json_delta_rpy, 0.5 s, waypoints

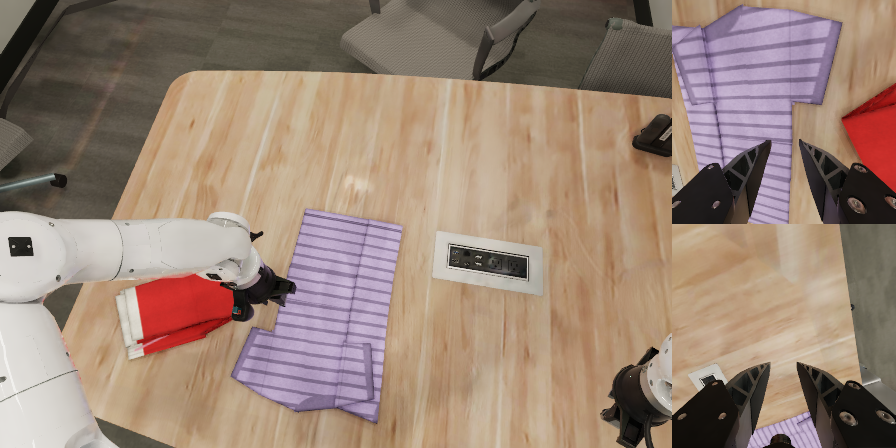R 294 -439 236, 0 0 -100, -94 34 0, 33. L 392 145 73, 0 -21 -98, -3 98 -21, 33. Camera 90 -53 1054, 45 10 -89, 21 -98 0

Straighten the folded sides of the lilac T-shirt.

{"right": {"position": {"x": 0.1, "y": -0.1, "z": 0.1}, "grip": 0.41}, "left": {"position": {"x": 1.1, "y": -5.5, "z": -50.0}, "rotation": {"roll": 0.3, "pitch": 0.0, "yaw": 0.6}, "grip": 0.42}}
